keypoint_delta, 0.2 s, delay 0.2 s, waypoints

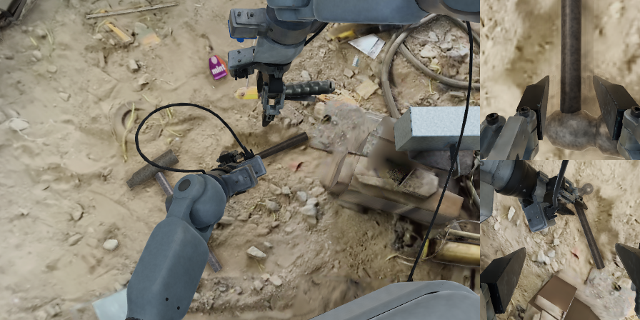R 42 1063 341, -14 93 -33, -10 32 94, 79. L 16 1311 287, 30 85 43, 41 29 -87, 38. Camera 1332, 0 98 22, 100 0 0

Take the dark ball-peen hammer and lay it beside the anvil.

R500500501501498495500501503 L484448479507506486497496514
